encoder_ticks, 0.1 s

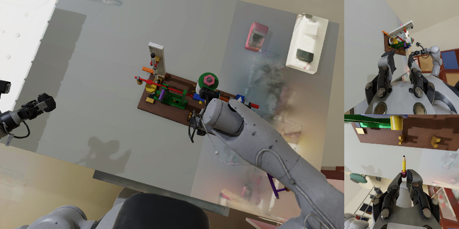R joints 34 -61 -21 -96 60 57 51, 401 -48 177, 0 23 -97, -3 -97 -23, 12. L joints -14 33 7 -107 -61 -18 -55, 335 439 304, 74 -63 -24, -14 -49 86, 32. Camera 242 4 1031, 21 6 -98, 26 -97 0
2433,1351,1810,957,2733,2692,2633,12,1893,2427,2125,827,1350,1841,1420,32

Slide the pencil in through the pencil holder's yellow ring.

2467,1318,1777,978,2824,2698,2575,0,1893,2427,2125,827,1350,1841,1420,32
